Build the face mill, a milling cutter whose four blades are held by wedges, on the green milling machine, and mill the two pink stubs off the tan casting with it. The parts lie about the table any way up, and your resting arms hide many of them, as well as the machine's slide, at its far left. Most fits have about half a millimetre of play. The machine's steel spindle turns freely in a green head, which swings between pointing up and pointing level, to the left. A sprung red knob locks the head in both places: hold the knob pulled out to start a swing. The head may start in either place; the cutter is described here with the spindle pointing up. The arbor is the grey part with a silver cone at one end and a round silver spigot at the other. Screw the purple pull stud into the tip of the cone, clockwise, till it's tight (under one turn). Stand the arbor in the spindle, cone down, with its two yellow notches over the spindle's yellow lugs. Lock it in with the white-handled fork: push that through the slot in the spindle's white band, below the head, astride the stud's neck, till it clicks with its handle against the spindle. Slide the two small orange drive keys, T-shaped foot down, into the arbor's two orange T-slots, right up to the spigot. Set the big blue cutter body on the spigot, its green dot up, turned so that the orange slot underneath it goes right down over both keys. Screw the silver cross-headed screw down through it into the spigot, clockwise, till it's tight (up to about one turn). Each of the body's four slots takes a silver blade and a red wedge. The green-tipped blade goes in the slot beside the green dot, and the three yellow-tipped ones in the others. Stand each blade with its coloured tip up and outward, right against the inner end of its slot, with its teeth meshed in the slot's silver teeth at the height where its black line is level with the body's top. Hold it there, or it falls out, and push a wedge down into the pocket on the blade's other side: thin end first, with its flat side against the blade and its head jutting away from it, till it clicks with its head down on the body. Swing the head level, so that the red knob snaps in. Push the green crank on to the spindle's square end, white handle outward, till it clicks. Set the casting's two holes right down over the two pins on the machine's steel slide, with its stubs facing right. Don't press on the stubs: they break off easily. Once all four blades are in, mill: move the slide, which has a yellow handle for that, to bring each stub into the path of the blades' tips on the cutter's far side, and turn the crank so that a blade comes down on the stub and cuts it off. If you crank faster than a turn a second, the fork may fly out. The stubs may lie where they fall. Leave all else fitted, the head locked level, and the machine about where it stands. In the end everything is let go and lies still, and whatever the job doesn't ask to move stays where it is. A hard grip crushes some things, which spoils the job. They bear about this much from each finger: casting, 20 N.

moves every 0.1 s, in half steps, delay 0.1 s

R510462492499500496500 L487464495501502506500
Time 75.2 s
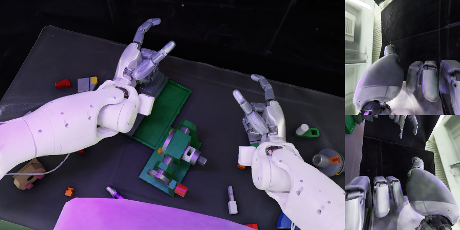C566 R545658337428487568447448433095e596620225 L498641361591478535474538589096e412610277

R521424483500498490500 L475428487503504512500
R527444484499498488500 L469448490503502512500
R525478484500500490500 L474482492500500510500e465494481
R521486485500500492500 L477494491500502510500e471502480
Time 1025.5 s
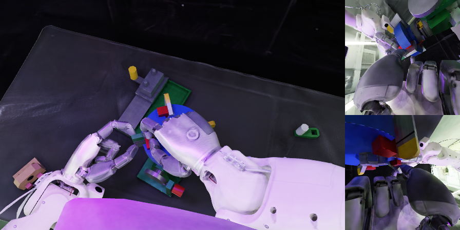C566 R489638297443578524515539409000e584563246 L479647299598500518482502598019e395635204

R500492500 L494500499
R500492500 L494500499
R498492500 L496500499
R498492500 L496500499
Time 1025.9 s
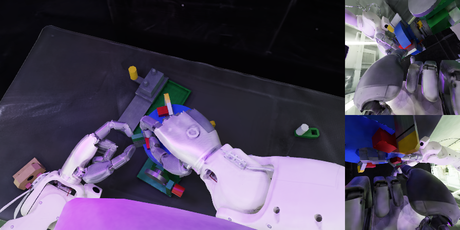C566 R489636297443578524515539409000e585563245 L478647299598500518482502598019e394635204

R500492500 L493498497
R500492500 L493498497
R500492502 L496500499
R500492502 L496500499
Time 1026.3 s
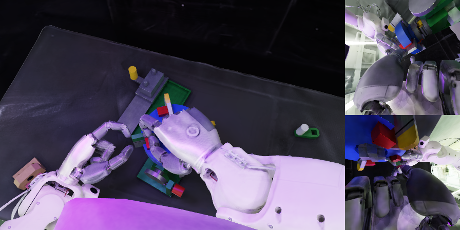C566 R489635297443578524515539409000e585562245 L477647299598500518482502598019e394634203

R498492500 L494500499
R498492500 L496500499
R500496500
hold
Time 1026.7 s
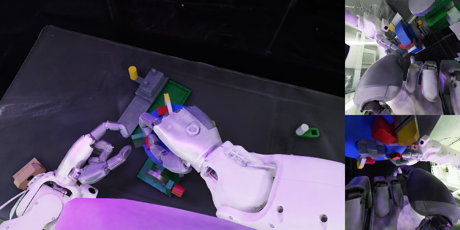C566 R489633298443578524515539409000e585561244 L476647299598500518482502598019e393633203

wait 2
L487500499504504507500
L475502497505506515500
L472504496506508517500
L476502495503508516500
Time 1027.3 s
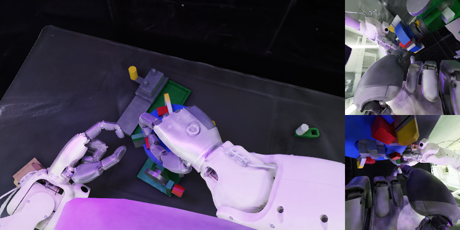C566 R489633298443578524515539409000e585561244 L472647298599507515486498599019e390630204

L477502497503508516540
L475504497504508518540
L472504496506508517540
L476502495505508515535
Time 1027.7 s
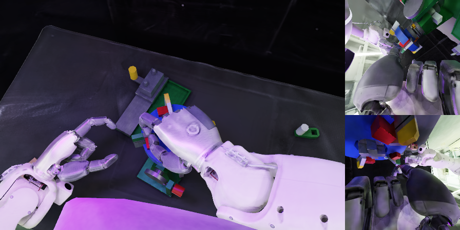C566 R489633298443578524515539409000e585561244 L467648298598518509492493599062e384624205

L477502497503508516520
L472504496504508518507
L472504496506508517500
L477502497505506515500
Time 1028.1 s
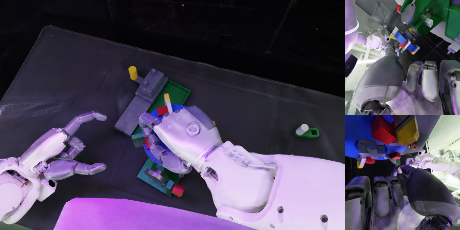C566 R489633298443578524515539409000e585561244 L461648297595530504499489599089e379618207

L477502497503506516500
L474504495503508516500
L472504496504510518500
L474502495503508516500
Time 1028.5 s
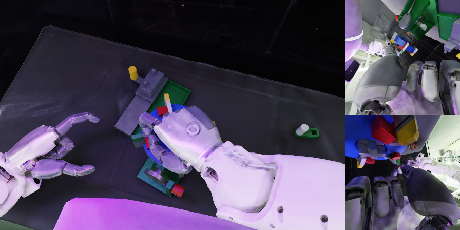C566 R489633298443578524515539409000e585561244 L455648297591541500506486599090e376612208

L476502495505508515500
L474504495506508517500
L473504498504508518500
L475504497503508516500
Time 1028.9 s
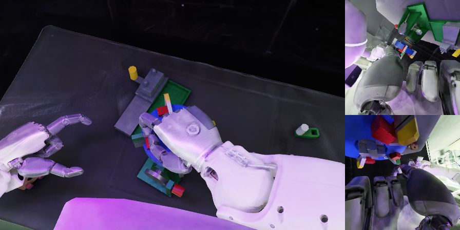C566 R489633298443578524515539409000e585561244 L450648296585552497514483598090e374607208

L476506495505506513500
L474506495505506515500
L472506496504508518500e491476506
L475506497503508516500e492476508
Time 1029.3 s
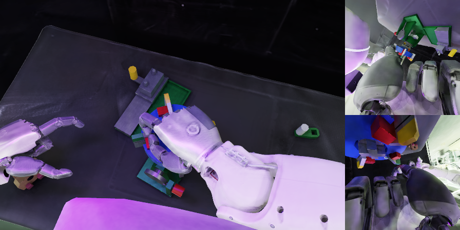C566 R489633298443578524515539409000e585561244 L444649295578562494521482596090e372603208

L477508497503508516500
L475510497503508516500
L475510497505508515500
L474510495505508515500
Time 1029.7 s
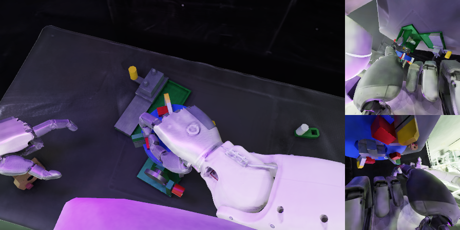C566 R489633298443578524515539409000e585561244 L439650295571570492528482594090e371599209

L485506497502504510500
L487508499502504510500
L479512499503506514500e494478510
L477514497503506514500e494476508
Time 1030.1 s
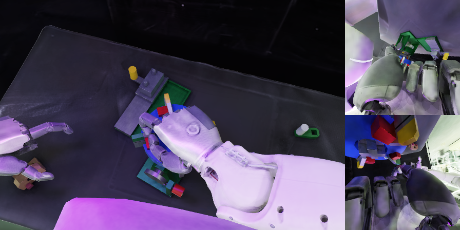C566 R489633298443578524515539409000e585561244 L435652295563577491535482592090e371598209

L476514495503506516500
L483508498504504509500
L483510498504506509500
L479514497503506514500
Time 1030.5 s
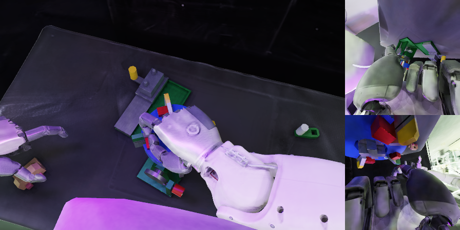C566 R489633298443578524515539409000e585561244 L430654294555583491540483590090e370595210

L477514497503506514500
L477516497503508514500
L484512500505506511500
L484510500505504511500
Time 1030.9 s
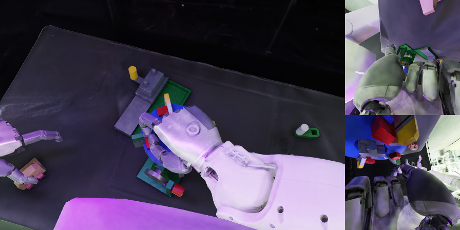C566 R489633298443578524515539409000e585561244 L426657293546588490547485587090e370593210

L479514497503506514500e497486505
L476516495503508514500e497484507
L477516497505508513500
L483510498505504511500
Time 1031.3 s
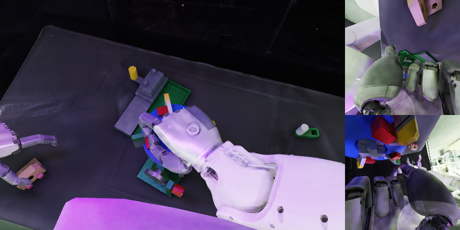C566 R489633298443578524515539409000e585561244 L422660293537592491551488585090e369591211

L483510498503504512500
L477514499503506514500
L477516497505508513500
L477516497505508513500
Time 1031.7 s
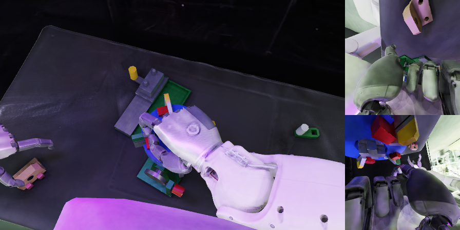C566 R489633298443578524515539409000e585561244 L418662292528596492556490582090e369591211

L483512498503504512500
L483510498503504512500
L479514499503506512500
L479514499505506511500
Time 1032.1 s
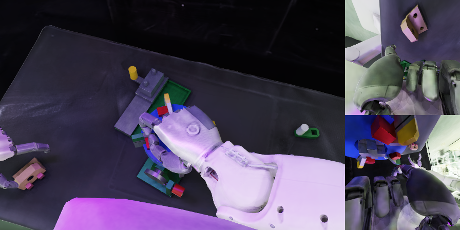C566 R489633298443578524515539409000e585561244 L413665292517598494561494579090e369589211

L481512498505506511500
L483510498502504510500
L487508499502504508500
L492510500503502505500
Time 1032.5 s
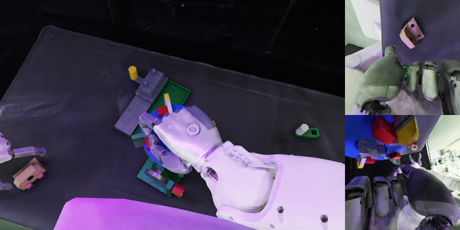C566 R489633298443578524515539409000e585561244 L409668291510599496565497576090e369588212

L494512499503502503500
L492512500501502504500
L494512501501502506500
L494510501
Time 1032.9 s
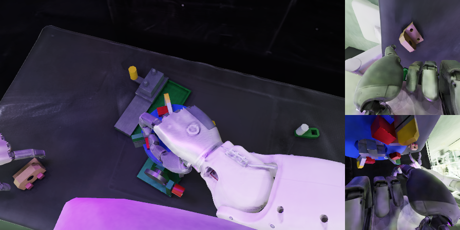C566 R489633298443578524515539409000e585561244 L408670291506600497566499575090e369588212

L496508499
L496508499501502504500
L496508501
L496506501
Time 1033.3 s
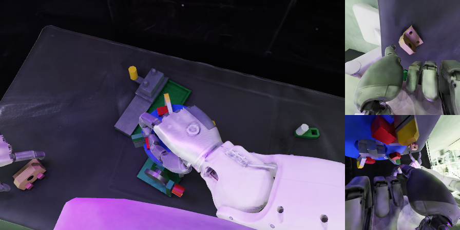C566 R489633298443578524515539409000e585561244 L407672291504600497567500574090e369588213

L496506501502500502500
L496506501
L496506499500502502500
L496506499
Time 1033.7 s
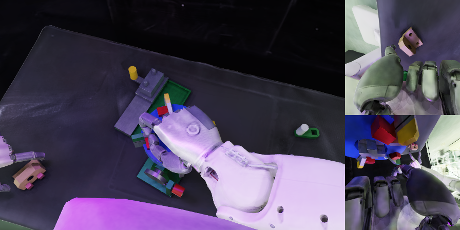C566 R489633298443578524515539409000e585561244 L406673291503600498567500574090e369588213

L496506501501500504500
L496506501
L498506500500502502500
L496506501
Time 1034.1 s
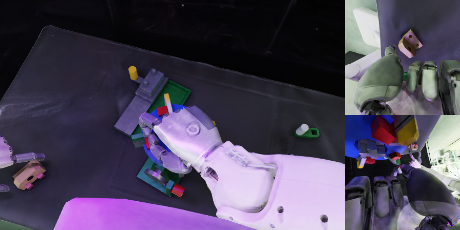C566 R489633298443578524515539409000e585561244 L405674291501600498568501574090e369588214

L496506499502500502500
L498504498
Le499492506
Le500492508
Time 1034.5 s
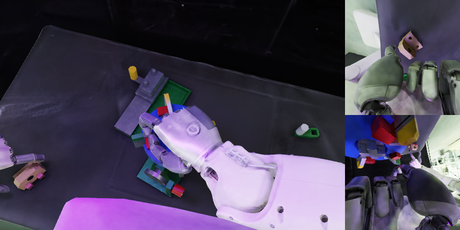C566 R489633298443578524515539409000e585561244 L405675291500600499568501573090e369587214

hold
hold
hold
hold
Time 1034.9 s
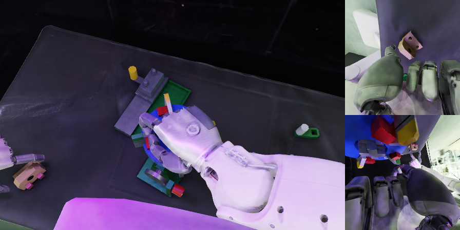C566 R489633298443578524515539409000e585561244 L405675291500600499568501573090e369586215

hold
L502500500
L502500500500502502500
hold
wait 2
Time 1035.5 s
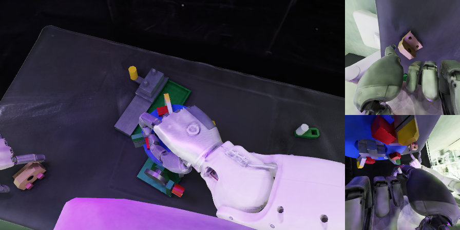C566 R489633298443578524515539409000e585561244 L405675291499600499568501573090e369586215

hold
L502506500
L502512500
L500514500
L500512500
L500510502
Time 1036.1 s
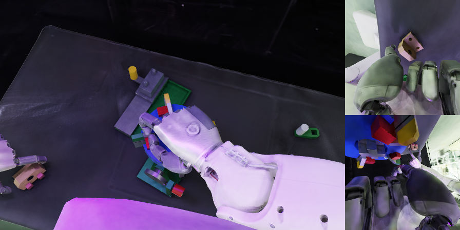C566 R489633298443578524515539409000e585561244 L405678290499600499569502573090e368586216

L500506502
L500506500
L500508500
L500508502
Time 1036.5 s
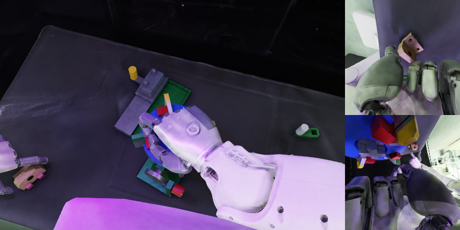C566 R489633298443578524515539409000e585561244 L405680290499600499569502573090e368586218

L500506502
L500506502
L500506500
L502506500
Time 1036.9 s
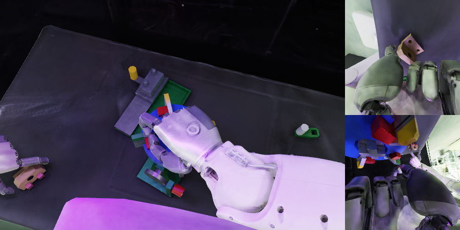C566 R489633298443578524515539409000e585561244 L405681291499600499569502573090e368586219

L500506502
L500504502
L500504500
L500506500
